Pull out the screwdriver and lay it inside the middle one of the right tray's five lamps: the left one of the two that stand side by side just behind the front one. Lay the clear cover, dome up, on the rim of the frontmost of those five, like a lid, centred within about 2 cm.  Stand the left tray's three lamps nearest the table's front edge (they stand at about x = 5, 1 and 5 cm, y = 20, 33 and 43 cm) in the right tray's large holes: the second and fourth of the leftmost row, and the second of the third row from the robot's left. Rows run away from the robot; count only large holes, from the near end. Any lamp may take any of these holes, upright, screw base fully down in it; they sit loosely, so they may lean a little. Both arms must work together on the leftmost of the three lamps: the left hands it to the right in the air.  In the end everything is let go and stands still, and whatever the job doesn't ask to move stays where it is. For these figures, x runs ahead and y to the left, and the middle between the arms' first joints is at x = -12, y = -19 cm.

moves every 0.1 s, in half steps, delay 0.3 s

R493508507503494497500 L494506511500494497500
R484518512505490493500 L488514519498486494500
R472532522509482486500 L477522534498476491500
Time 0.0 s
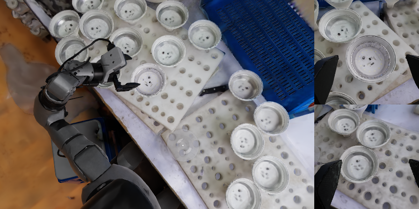C577 R569656204538558572587504450082e524648151 L483658312577558525531500405082e424653280

R464538529511478482500 L470526545498470489500
R457544536512474481490e451554490 L462530547498464489500e485530474
R454544538513472478490 L459528547499460487500e485530471
R450546540514474480460 L455520537499462484489
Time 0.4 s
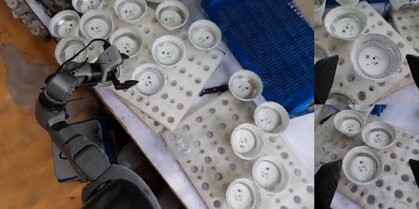C577 R565661206535551578590504457082e520654150 L480662316577555532542495409082e423657278

R450546540514476480463 L454514536502462482489
R448548538511478482477 L443516532501460486460
R447550537509480484494 L439514528501462486460
R444552536508484485500 L432512523501462489474e485518462
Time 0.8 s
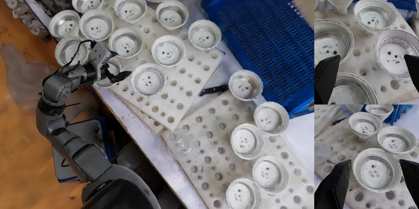C577 R557669212529539587595498469042e510664151 L471668324570550550563488423072e421663273

R441554539506484486500 L426512523501460489492e484514461
R440554540506486486500e444516515 L424504520502460487500
R441554542506486486500e447510515 L425498518504460486500
R457534530506490492500 L450496510502474493500
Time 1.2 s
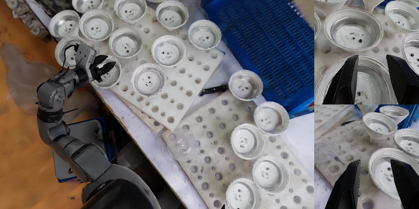C577 R549678217526531591597493475037e499671153 L458673329559547566580482442033e420669267

R461532532506492492500 L449498508499476493500
R455540537506494492500 L437502508498472491500e489498478
R461534532505496493500 L447502504499476493500e489496478
R464532538505492493500 L446496505500476492500
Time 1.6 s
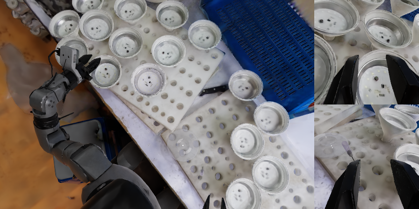C577 R542686222522527593597488480037e491674156 L448673331548543577588476459032e419671262

R466532543506492492500 L437494508500472492500
R472524538505494493500 L444496507499476493500
R478514536507492493500 L440496505499474493500
R485506535507492493500 L432498505498470491500
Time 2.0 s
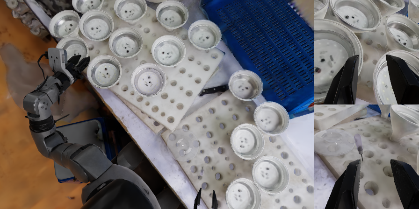C577 R537694227522525594597484481037e488677160 L436675333535543583592470476032e418672260

R487502528507494496500 L447498504498476494500
R486496518506496498500 L447498504496476493500
R488492511504496499500 L446498505498474491500e495492497
R491490511 L453496504499478493500
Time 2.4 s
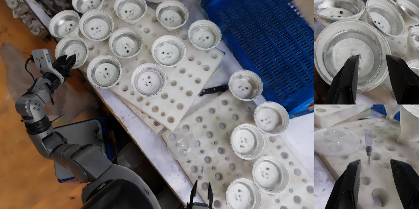C577 R536698232521523595597481484037e488679163 L425675334522543588594465493032e418672259

R491490508 L463492506500480494500
R491490508 L466494506499480496500
R493492507 L468494507500480494500
R496494504 L474492507502484496500
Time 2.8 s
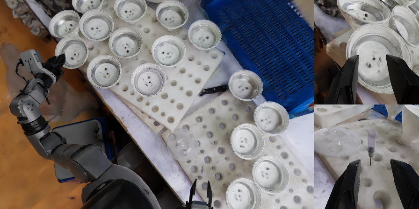C577 R535698232520522595597481484037e488680163 L416677334511545589592461508032e418671259

L488490505501492499500
L491494505501492499500
L495494507501490499500
L491496508500488497500
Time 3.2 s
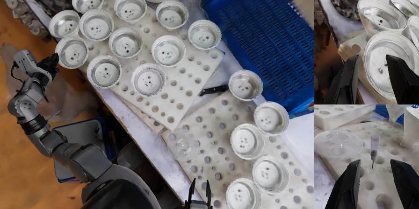C577 R534697233519521596597481485037e488680163 L411678335503546589588457519032e419672260

L491498505500488497500
L495500507500488497500
L501498507503488497500
L501498504501494501500
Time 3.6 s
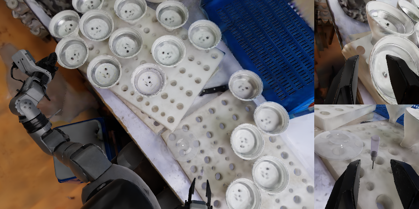C577 R534697233519521596597481485037e488680163 L409679336497548588585456527032e420673261

L504496502
L507492502
L507490502
L507492502
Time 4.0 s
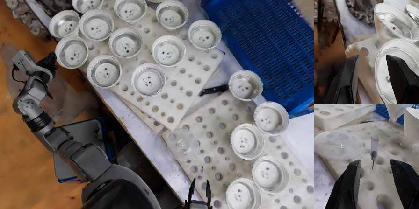C577 R534697233519521596597481485037e488680163 L408680337493548588582453532032e422675262

L507492502
L504494502
L504494502
L503496503
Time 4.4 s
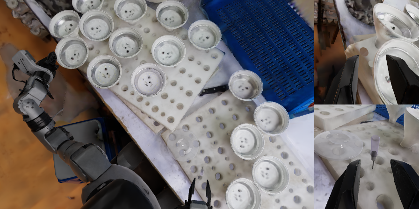C577 R534697233519521596597481485037e488680163 L408679337493547588583454531032e422675262

L501496501
hold
hold
hold
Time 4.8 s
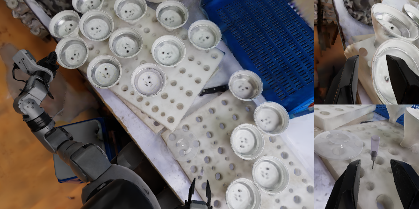C577 R534697233519521596597481485037e488680164 L409679337493547588584455531032e422675262

hold
R503504519 L507516505
R509508537 L515530511497498500500
R511510546 L516538512
R510516542 L515540511
R503514524499500501464 L508526506499498501467
R501510510499500501464 L505514503500500503467
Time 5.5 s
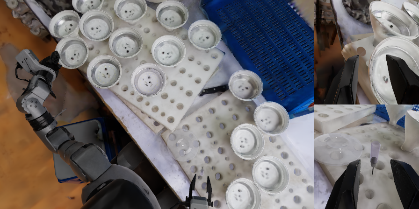C577 R536697238519519596597480485037e490682166 L411682339494547588584454531032e423676262

R500504503500500500479 L503504500501500501482
R501502501500502500491 L501506499500500500494
R501502501500502500491 L499506499499500499494
R501500501500500500491 L499506499497500500494
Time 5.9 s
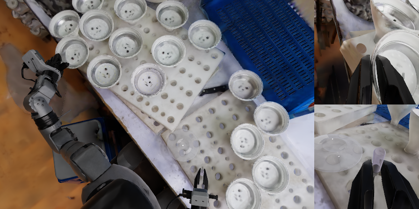C577 R536698241519520596597481485010e491684168 L412685339493547588584456531007e424677262

R497490497 L500488497
R495478494 L499470496
R492462491496498498491 L503446495500504500494
R492452491492496494491 L504430496504508499494
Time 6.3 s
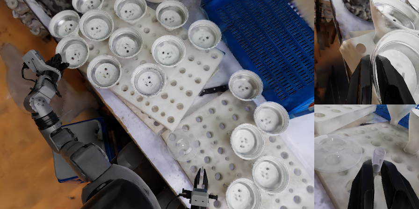C577 R536698241519521596597481485010e491684168 L412685339492548588584456531007e424677263

R500456497488490489491 L516422494509516498494
R511466501483486483491 L527420495514522495494
R515478502483486483491 L533426495516522497494
R524482503478486482491 L546432494522522494494
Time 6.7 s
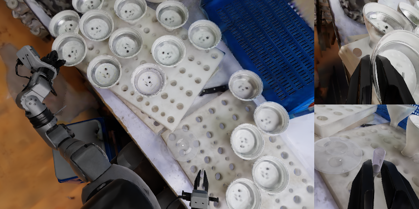C577 R535692240517525595597477488010e494683166 L412674339495547588586456528007e422673265

R534484505477484480491 L560436495526522493494
R532486503480488483491 L555446496526518493494
R535490503478490485491 L561458494526518493494
R537490505477488483491 L568462493527520492494
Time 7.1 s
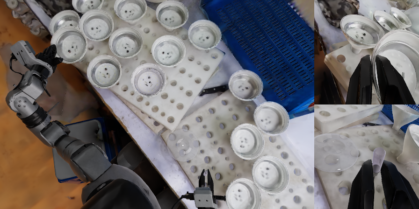C577 R539688242510535593594465503010e504683166 L420663338508536593587452511007e421671267

R537488505478490482491 L568466493525518492494
R537492502478492485491 L574472493520520493494
R537492505478492485491 L581476492520522493494e521524500
R538490506478492482491 L586478491520524493494
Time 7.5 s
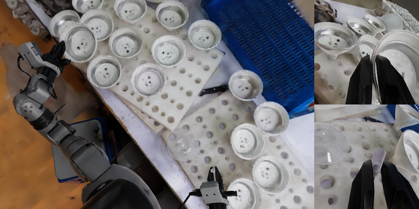C577 R544686243507545589589456515010e518681168 L430656337519522596586448495007e425675267

R535490506478492482491 L589482488519524491494
R534488505478492482491 L589486488516524491494
R534488505477492483491 L590490487513526494494
R527492503485496489491 L563492492509518498494
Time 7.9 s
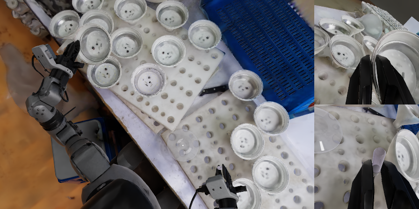C577 R549684245506556583582450528010e528677171 L443653335531511595582447479007e429679268

R527490503487498488491 L561496491506518498494
R529488506484496485491 L570500489504520496494
R533482510479494479491e541452519 L586502485506524495494
R527488506485498486491 L563498490504518496494
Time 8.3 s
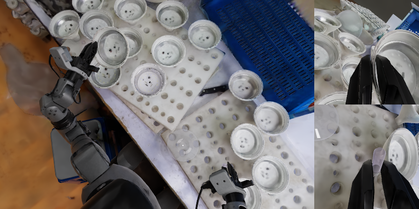C577 R552684246505564576577449538010e536671174 L456653333542505591578447467007e434682269

R524490506487498488491 L562500488501518499494
R524488508485494486491 L570504486500520500494
R530482513480492480491 L588504481501526499494
R526486509487498485491 L563504487500518497494
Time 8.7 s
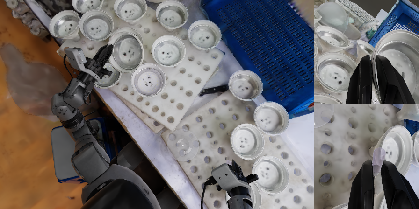C577 R555682247508572569570447547010e541665177 L467654331552503585573447457007e438684270

R525490510487498485491 L560506487499518501494
R528488513484496482491 L570508483497520503494
R532482517481494479491 L585512478496524504494
R525486510487498485491 L562508482496518501494
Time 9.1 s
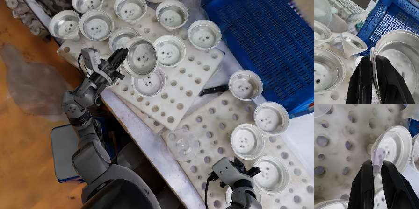C577 R557682249510578562563447557010e545661181 L478655329561503579568448449007e442685271

R525490513487498485491 L562510482496518504494
R526488520487494482491 L571512480494520505494
R530486527484492479491 L585516475493524507494
R526488517490496485491 L559514482493516504494
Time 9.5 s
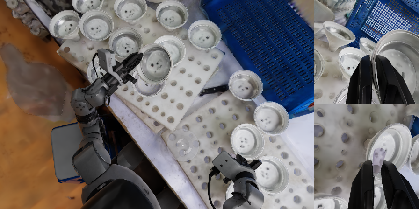C577 R560682252514584553556449565010e547657186 L489657326569508572565449444007e446685273

R524490518488496484491e508470527 L561516481493516507494e516494512
R527492524487496482491e508468533 L569516479491518508494e523492517
R526494533483492481491 L584516474490522509494
R521496521489496488491 L559510482493514507494
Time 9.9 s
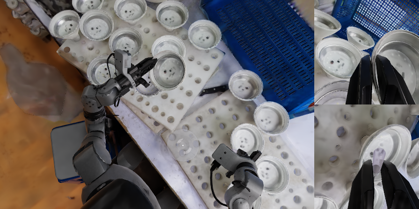C577 R562683255518587545548452573010e549654192 L500660322576514564561449439007e450684275

R524496518490496485491 L559516479492514509494
R526498523488494484491 L567518476492516509494
R526500533486492481491 L581520471491520511494
R526494523491496484491 L556514479494514508494
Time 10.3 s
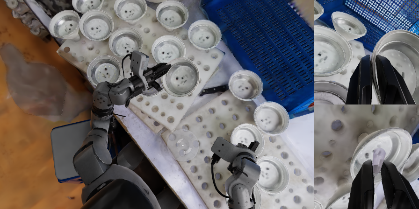C577 R564686258522590537541457581010e549651198 L511664319580523556559451436007e454683278

R525492516494498484491 L556518479494512511494
R522492513495496486491e499480517 L565522474494514514494
R520494517492494485491e499478523 L578526471493516517494
R517504517496498490491 L578532468493516519494
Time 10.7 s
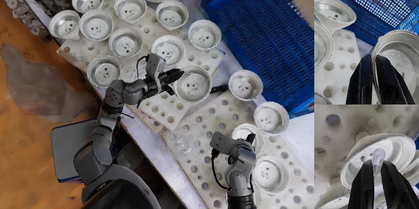C577 R566690262527592529533463587010e549651204 L521668315582531548557452434007e460682280

R518512514 L577534469495516521494
R516500512504502496491 L555522478496512514494
R513488512506500498491 L551524479498510513494
R513478512507500496491 L555528475498512513494
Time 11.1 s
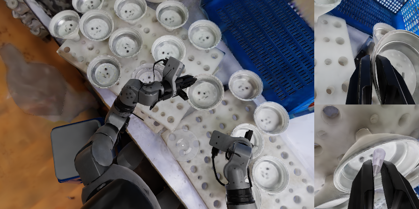C577 R567694263531592525528467590010e548650206 L533675310582543538556455431007e467680280

R511476512507502496514 L552526478500512508494
R509474510507502496512 L538522485501508504494
R509474510507502496508 L526504490
R508474509506502498500 L519490491
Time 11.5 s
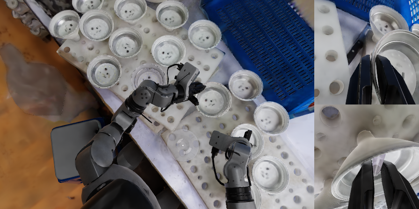C577 R568695263531592524527467590012e548651206 L540683307579553532557459429007e472679280

R504468504 L514484495
R500462497 L513482494
R496460496 L513482494
R493464498 L514480495502502496494
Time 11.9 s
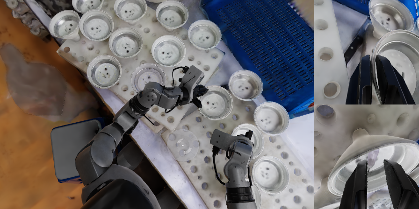C577 R569692264532591526527465589020e548650206 L542685307578554532557460428007e473679280

R493470498 L512482495
R493476498 L506490498
R496482498 L503496497
R496482498e500478497 L503496497
